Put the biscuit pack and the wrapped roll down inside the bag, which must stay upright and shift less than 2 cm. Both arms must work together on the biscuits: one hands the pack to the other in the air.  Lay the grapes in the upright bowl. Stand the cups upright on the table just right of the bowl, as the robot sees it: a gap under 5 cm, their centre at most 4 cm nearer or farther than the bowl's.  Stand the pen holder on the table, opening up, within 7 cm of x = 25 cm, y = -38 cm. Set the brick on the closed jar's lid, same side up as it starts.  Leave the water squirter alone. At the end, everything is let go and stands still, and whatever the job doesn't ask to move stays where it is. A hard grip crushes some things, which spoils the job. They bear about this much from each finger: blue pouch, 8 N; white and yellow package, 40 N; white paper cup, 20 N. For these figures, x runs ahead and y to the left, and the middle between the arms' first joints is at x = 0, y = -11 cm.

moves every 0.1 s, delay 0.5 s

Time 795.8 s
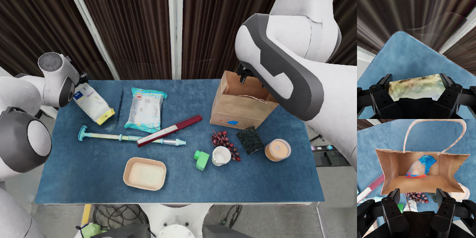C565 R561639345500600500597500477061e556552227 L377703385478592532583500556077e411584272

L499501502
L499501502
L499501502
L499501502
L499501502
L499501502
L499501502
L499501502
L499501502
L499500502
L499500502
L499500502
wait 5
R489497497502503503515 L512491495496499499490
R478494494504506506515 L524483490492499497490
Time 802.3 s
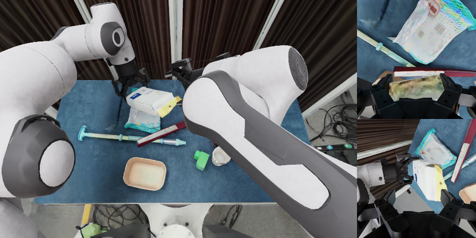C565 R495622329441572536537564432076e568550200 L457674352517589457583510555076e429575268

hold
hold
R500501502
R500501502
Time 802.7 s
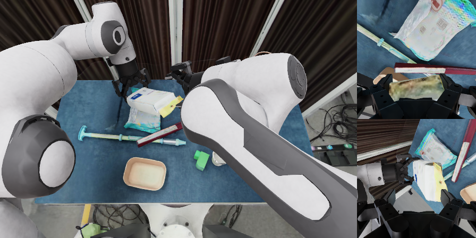C565 R494622328441571537535565432076e569550198 L458672350517587455583512555076e429575268

R500501502
R500501502
R500501502
R500501502
R500501502
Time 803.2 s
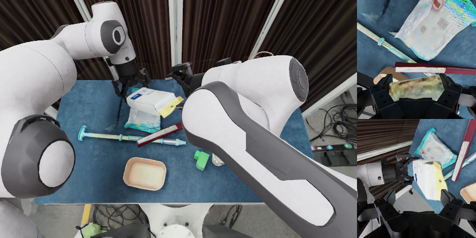C565 R495622327440571538534565432076e570550198 L458672350517587454582513555076e429575268

R502514497505500503500
R504528492510500507500
R504531489510500507500
R504536485511499508500
R503523487509499506500
R500519488510498507500
R500511490508498506500
R499511491508498506500
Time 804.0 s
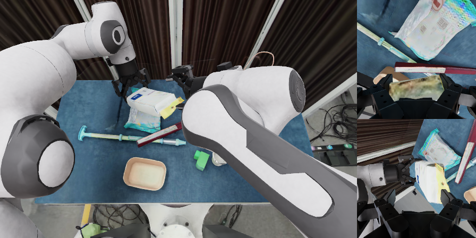C565 R495625327439567542531569435076e571551199 L458672350517587454582513555076e429575268

R494509497506498505500
R489506502504498504500
R487502509503499502500
R486500513503499501500
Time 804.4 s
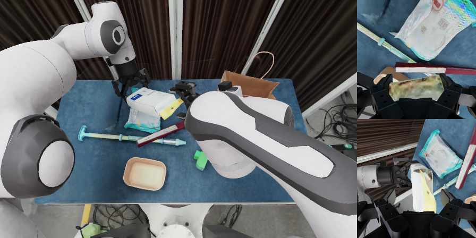C565 R495635325436560548527576441076e577552205 L458672350517587454582513555076e429575268

R486500514
R487501514
R488501513
R488501513502499502500
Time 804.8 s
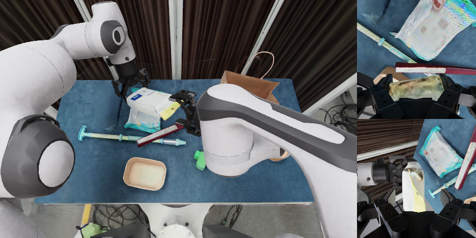C565 R494641323433556549524579444076e580553210 L458672350517587454582513555076e429575268

R488501513502499502500
R490499512502499502500
R491498510502499502500
R493496509503499502500
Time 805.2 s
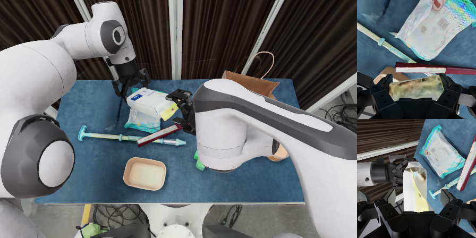C565 R492642325434556550525579444076e576552213 L458672350517587454582513555076e429575268

R494495507503499503500
R494494507503499503500
R495493506502499503500
R496494506
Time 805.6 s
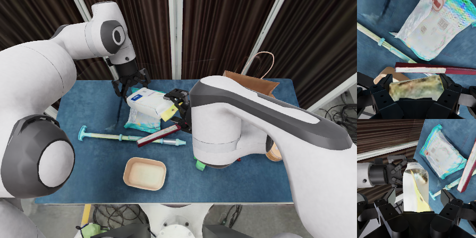C565 R490644326434556550525579444076e572551214 L458672350517587454582513555076e429575268

R498497504
R498499502
hold
hold
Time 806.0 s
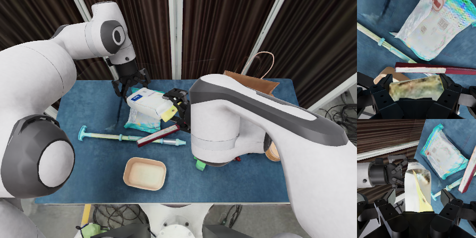C565 R489644327433555550525580445076e571551215 L458672350517587454582513555076e429575268

hold
hold
hold
R500500499500500500460
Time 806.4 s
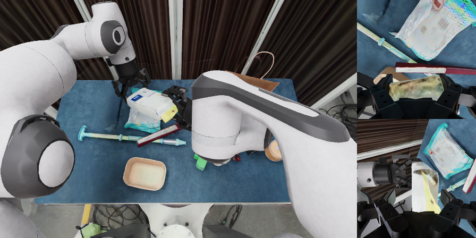C565 R489642328432554550524581446076e570551215 L458672350517587454582513555076e429575268

R500500499500500500460
R500500499500500500460
R500500499500500500461
R500499499500500500470
R500499499500500500478 L502500500
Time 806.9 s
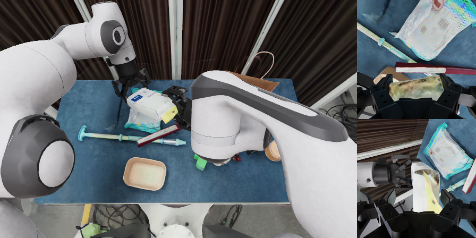C565 R489643328432554550524581446074e570551215 L458672350517587454582513555076e429575268

R500499499500500500486 L503500499
R500499499500500500487 L503500499
R500499499500500500487 L503500499
L503500499
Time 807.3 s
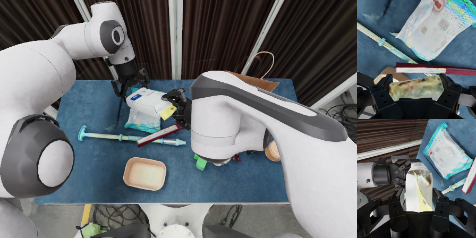C565 R489643328432554550524580446042e570551215 L457672350517587455582513555076e429575268

L503500499
L503500499
L503500499
L503500499
L502499499
L502499499
L502499499
L501499499
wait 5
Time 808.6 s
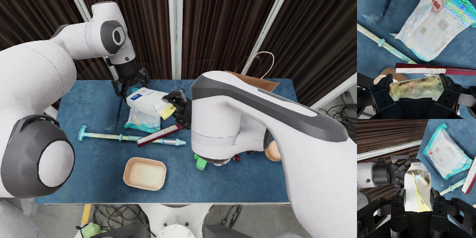C565 R489643328433554550524580445038e570551215 L457672351517588455583513555076e429575268

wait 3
L501499499499499500514
L501499499499499500510
L501499499499499500510
hold
L491496514
L482492527
L475490539
R500502499 L477493538
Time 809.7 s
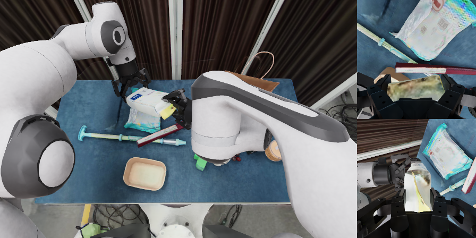C565 R489643328433554550524580446038e570551215 L458672350517587454583513555083e429575268

R505495499496501498490 L470494541504499501500
R507490501495502498490 L474500531503500501500
R511479504493504498490 L466498531504501502500
R511475503494505499490 L470501524503501502500
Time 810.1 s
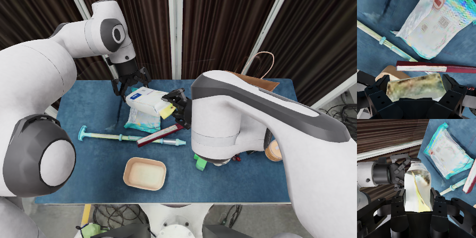C565 R488642329432553551523581446038e570551215 L457671351517587453583514554085e429576269

R515468503492506499490 L464499527504501503500
R516474501494506500490 L469502522504502503500
R520469502491507499490 L461498513506502505500
R521465501488507498490 L454493503508502506500
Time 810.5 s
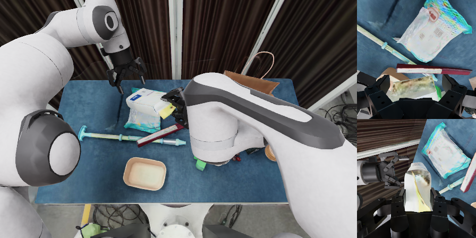C565 R488641328433557548526578443038e571551214 L454666358518587455582512556085e428581273

R523460502486508497490 L446488496511501507500
R520468502489507498490 L453490495510501506500
R520465505490508498490 L452487486510502506500
R520463506488509497490 L452487481511502507500
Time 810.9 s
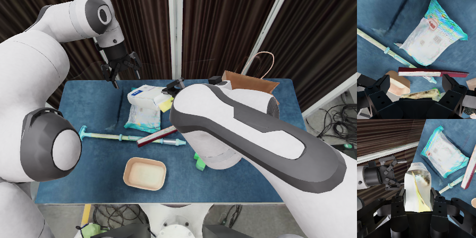C565 R490634330437562547526574438038e572551210 L449664362519588457582511557085e427582274

R521458508487510496490 L448487477512502508500
R517466508490508497490 L456492481510502507500
R518464509490508497490 L454495478511502507500
R520462509488509496490 L452499477512502507500
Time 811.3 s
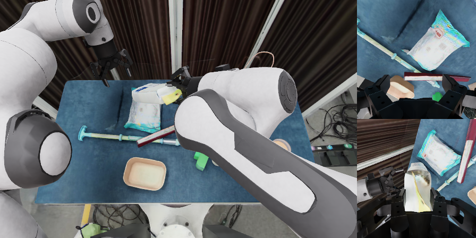C565 R494624329442569543525565429038e570550201 L440660362517591462581509558085e425577269

R522458510487510494490 L449502475512502507500
R528456513487511494490 L458502479509502506500
R533458516487512493490 L468502486507502506500
R535463519487512493490 L478503493505502505500
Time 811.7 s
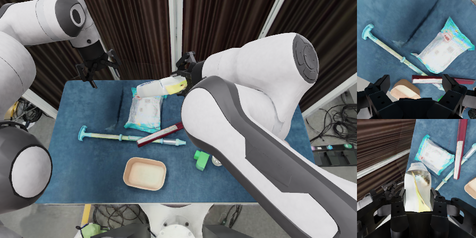C565 R498614330447576539522556421038e568550196 L431655358514594470581507559085e424568260

R540471523487512492490 L483504498504502505500
R543478525486513491490 L483505501504502504500
R545483526487512491490 L483505503504502504500
R548489527487513491490 L485504502503502503500
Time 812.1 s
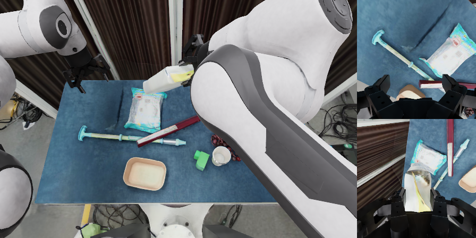C565 R503603330454582533519546413038e566550195 L422654352512597477580504559085e423562251

R550493528487513491490 L489501500
R551496527487513491490 L494500500
R551498527488513491490 L498499500
R552499526488513491490
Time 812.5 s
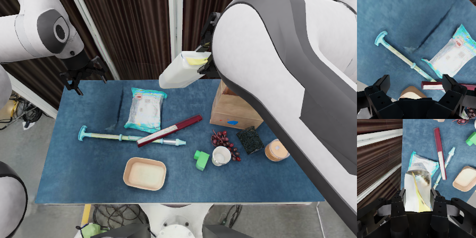C565 R514594332463589527512534407038e564550198 L421654351510597479581505559085e424560248

R551500525489513491490
R552501525489513490490
R551502524490513490490
R548502523490512490490
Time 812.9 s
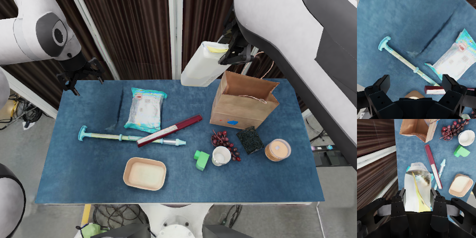C565 R527592337474594520504522402038e560549206 L417655351507598481581505558085e424559248

R537501519492510492490
R533500517493509493490
R529500515494508494490
R528500513495507494490
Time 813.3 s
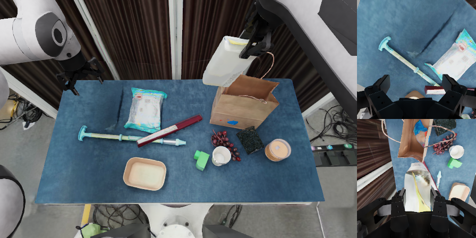C565 R541593342484598512495512401038e558549215 L417655351507598481581505558085e424559248

R527500512496507495490
R524500511496506496490
R521500509496505496490
R520499509497505496490
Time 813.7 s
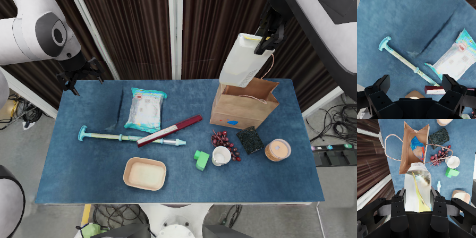C565 R551595345492599506487505401038e556551223 L417655351507598481581505558085e424559248

R519499508497505496490
R518499508497505497490
R518499507497505497490
R516499506497504497490
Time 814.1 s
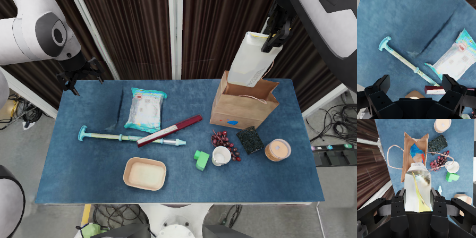C565 R556596347496600503483503402038e556552227 L417655351507598481581505558085e424559248

R513499505498503498490
R511499504498503498490
R510498504499503498490
R510498503499502499490
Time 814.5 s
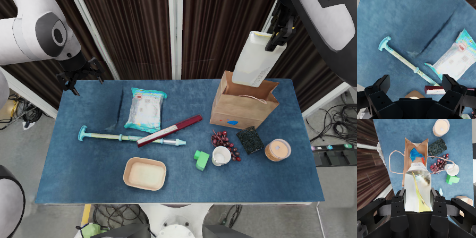C565 R559596348498600502480501402038e555553230 L417655351507598481581505558085e424559248

R509498503
R508498503
R505499503
R502500502
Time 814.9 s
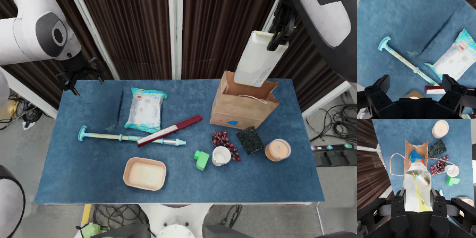C565 R560596349499600501479501402038e555553231 L418655351507598481581505558085e424559248

hold
hold
hold
hold
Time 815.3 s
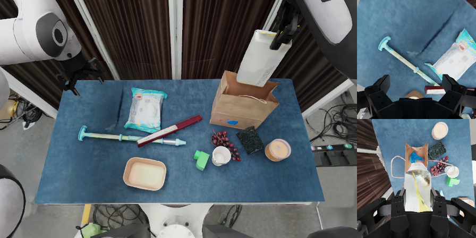C565 R562596349500600500478500403038e555553232 L418655351507598481581505558085e424559248

hold
R495514502
R491528504
R488539506
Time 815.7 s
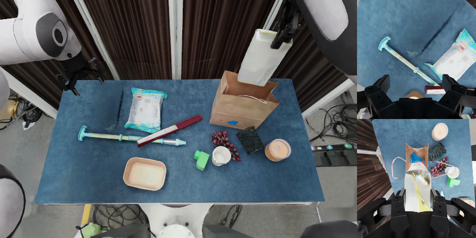C565 R563596350500600500477500403038e555554233 L418655351507598481581505558085e424559248

R489549505
R492554502503500502490
R495555498504500503490
R496539495504501503490
R494537492505500505490
R493537491506500506490
R493543490507500507490
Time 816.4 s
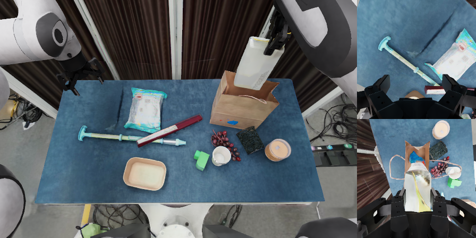C565 R561605352500600498478499402038e554554234 L418655351507598481581505558085e424559248

R494533490506500505490
R494536490506500505490
R493538492506499506490
R492542492507499507490
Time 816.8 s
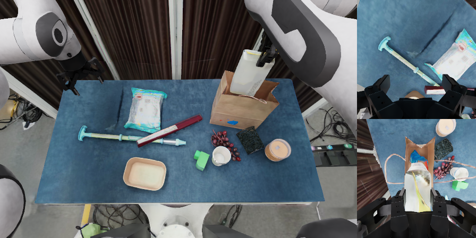C565 R561619353499600499478499403038e555554234 L418655351507598481581505558085e424559248

R492547493506499505490
R493546493504499504490
R493539495504499503490
R493534497503499503490
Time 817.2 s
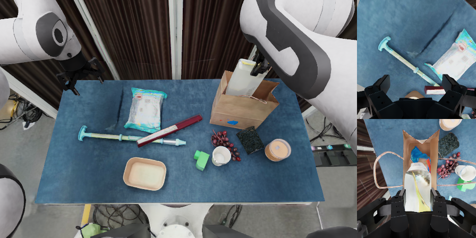C565 R560630353497600503477502403038e555553232 L417655351507598481581505558085e424559248

R493529499503499502490
R494524500503499502490
R494521500503499502490
R495516500503499502490
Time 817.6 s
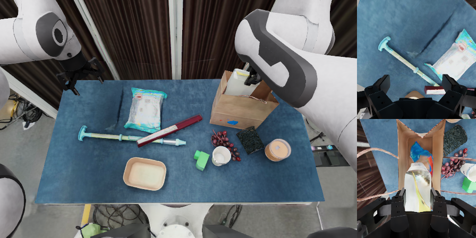C565 R559643352493600505476504403038e555553232 L417655351507598481581505558085e424559248

R496514499503499502490
R497513499503499502490
R497514498503499502490
R497515498503499501490
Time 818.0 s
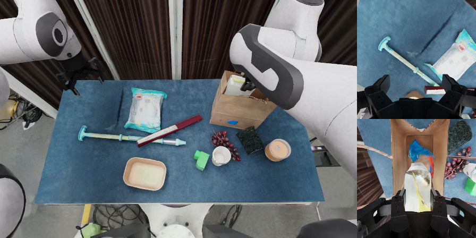C565 R558650352493600505476503403038e554554234 L417655351507598481581505558085e424559248

R497515497503499501490
R497513497503499501490
R497510497502499502490
R498508496
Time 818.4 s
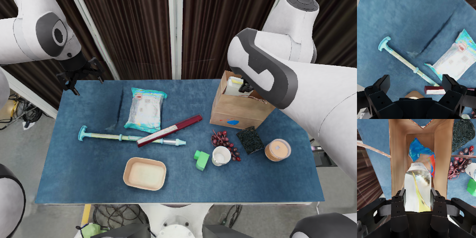C565 R558653353492600506476504403038e554554235 L417655351507598481581505558085e424559248

R498507496
R498506496
R498506496
R498506496
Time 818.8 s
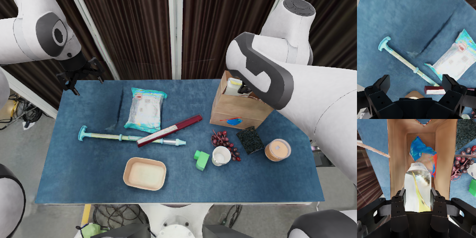C565 R558655353493600506476504403038e554555236 L418655351507598481581505558085e424559248

R499504496
R499501496
R499499496
R500498496
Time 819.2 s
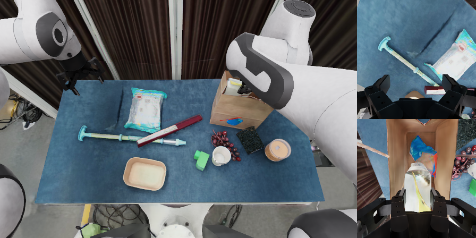C565 R558656353492599507477505403038e554555236 L418655351507598481581505558085e424559248

R500498497
R500498498
hold
hold
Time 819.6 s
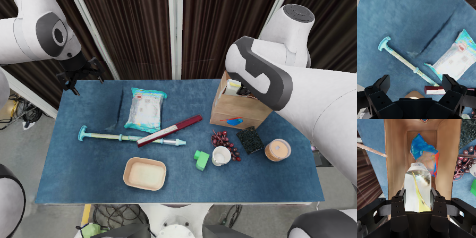C565 R557658353491599508477506403038e554555236 L418655351507598481581505558085e424559248

hold
hold
hold
R500499501500500499514
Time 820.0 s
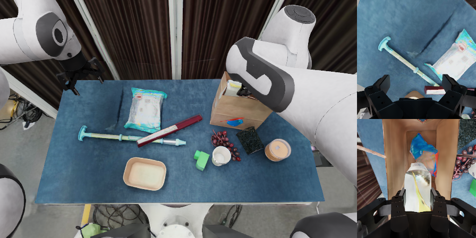C565 R557658352491599508477506403038e554554235 L418655351507598481581505558085e424559248

R500499501500500499507
R500499501500500499507
hold
R501485500
R501472500
R501450500
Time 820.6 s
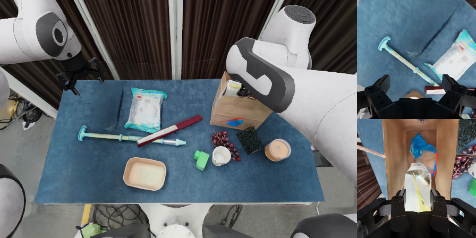C565 R557657352491599508477506403041e554554235 L418655351507598481581505558085e424559248

R500434500
R501447501
R501468501
R502490500
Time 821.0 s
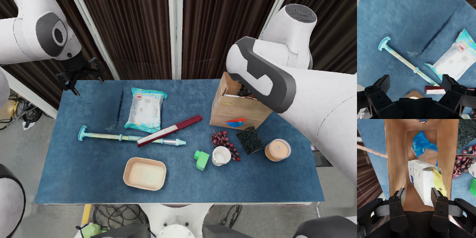C565 R557656352491599509478506403044e554554234 L418655351507598481581505558085e424559248

R502503501497502499500
R502507502497502499500
R502505503
R502503504
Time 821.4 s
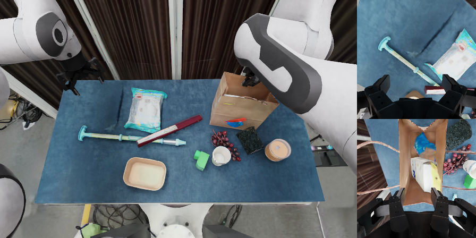C565 R557639352490599510479507403044e556552229 L418655351507598481581505558085e424559248

R501500504
R501498503
R501497502
R500498500
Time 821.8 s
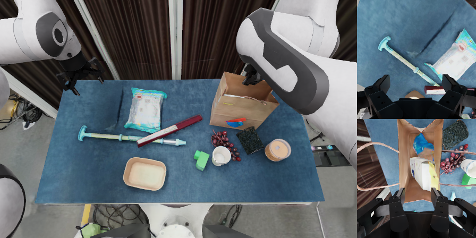C565 R557638351490599509478506403044e556552228 L418655351507598481581505558085e424559248

hold
hold
hold
R496497485500499499540
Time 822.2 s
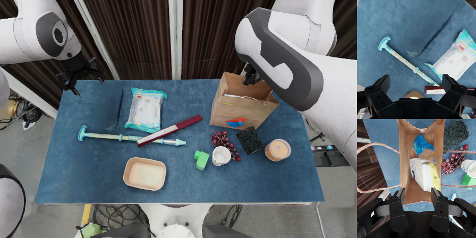C565 R557639352491599508477505403044e555553230 L418655351507598481581505558085e424559248

R491494471500498499540
R487491457500497499537
R487491459500497500529
R486491453501497500521
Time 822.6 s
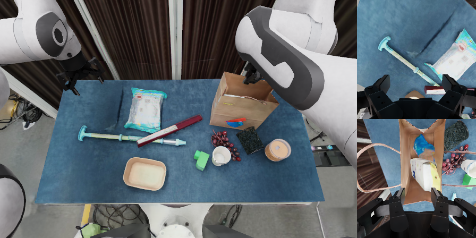C565 R557638353491599508477506403044e555552230 L418655351507598481581505558085e424559248

R485493449501497500512
R484495443500497500500
R485497453
R485500451501498500500
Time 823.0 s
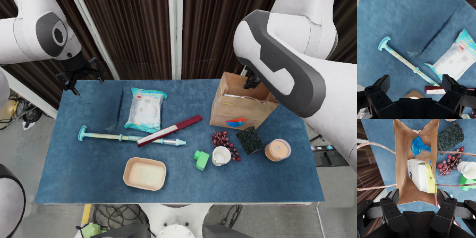C565 R556637348493600506479505402068e556552226 L418655351507598481581505558085e424559248

R485503450501497500500
R483506445500497499500
R486505454
R487513456501497500500
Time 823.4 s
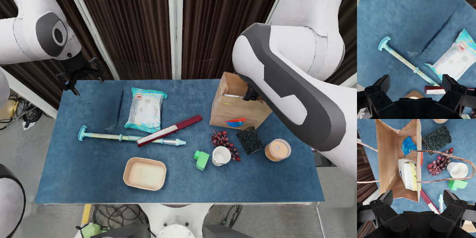C565 R553635337494600505481504402085e558550216 L418655351507598481581505558085e424559248

R487521457501497500500
R487529455501496500500
R488524466502497500500
R489530473503497500500
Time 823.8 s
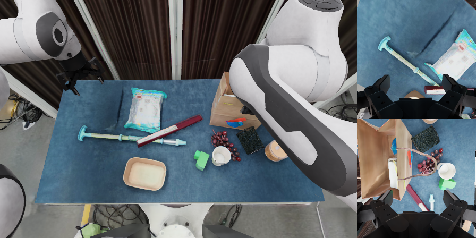C565 R549635326495600504483503401085e560549206 L418655351507598481581505558085e424559248

R490536478504497501500
R491543478503497500500
R492536482503497501500
R492537484503497500500
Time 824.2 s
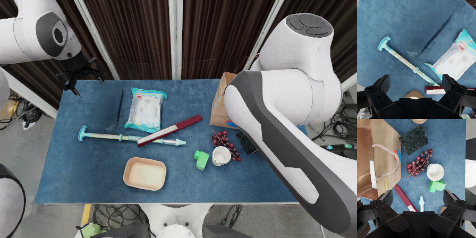C565 R547640315497600501486500401085e561549198 L418655351507598481581505558085e424559248

R492539486503496500500
R491545486503496500500
R492538488503496500500
R492540489502496500500
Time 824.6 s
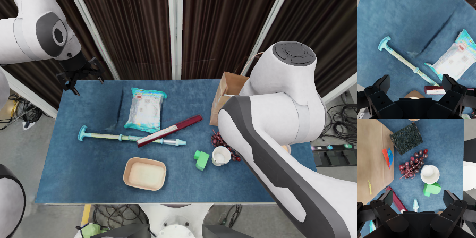C565 R545650309498600500488500401085e561549196 L418655351507598481581505558085e424559248

R492542489502496500500
R492545489502496500500
R493539490502496500500
R493536490502496500500
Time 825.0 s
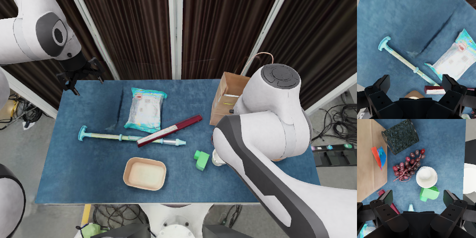C565 R544660305499600500490500400085e561549197 L418655351507598481581505558085e424559248

R493531492502496501500
R493527493502496501500
R494524494502496501500
R494520494502496501500
